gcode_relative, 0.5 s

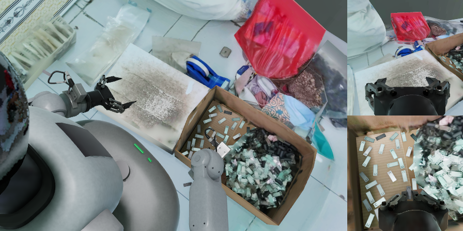R 401 -151 31, 32 3 -95, 11 -99 0, 11. L 291 211 233, 79 -12 -61, -16 -99 -1, 97. Camera 140 -198 1355, 18 20 -96, 75 -66 0

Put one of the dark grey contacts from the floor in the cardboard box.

T1 G91 G1 X1.3 Y2.2 Z-7.3 A0.0 B0.0 C-0.1 S0.3
